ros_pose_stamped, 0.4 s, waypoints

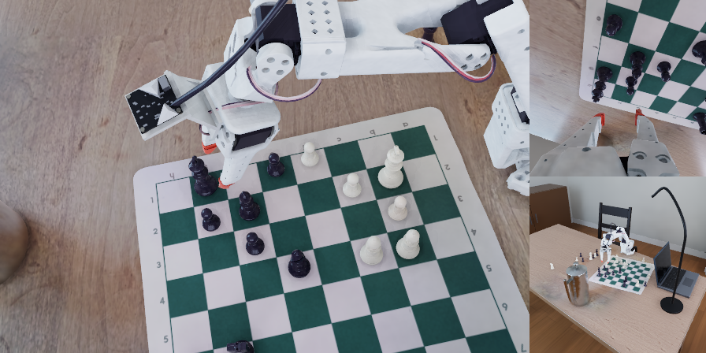R 303 38 103, 42 6 -91, -43 89 -14, 30. Camera 212 268 511, 10 -46 -88, -99 -2 -11
pose: {position: {x: 0.3029, y: 0.0384, z: 0.1031}, orientation: {x: -0.232, y: 0.949, z: -0.021, w: 0.214}}
gripper: {position: 0.0298}

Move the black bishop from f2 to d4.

pose: {position: {x: 0.2830, y: 0.0418, z: 0.0798}, orientation: {x: -0.252, y: 0.962, z: -0.008, w: 0.108}}
gripper: {position: 0.0292}
